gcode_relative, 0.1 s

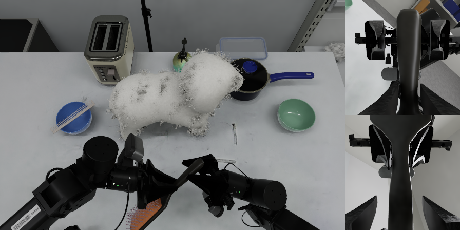R 164 -38 328, 17 88 44, -74 -18 65, 55. L 133 1 305, -6 -94 -33, -74 -18 65, 23. Camera 19 -19 895, 45 3 -89, 1 -100 -3

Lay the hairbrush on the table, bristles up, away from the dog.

T1 G91 G1 X0.0 Y0.0 Z0.0 A0.0 B0.0 C0.0 S55.8
T2 G91 G1 X0.0 Y0.0 Z0.0 A0.0 B0.0 C0.0 S0.0
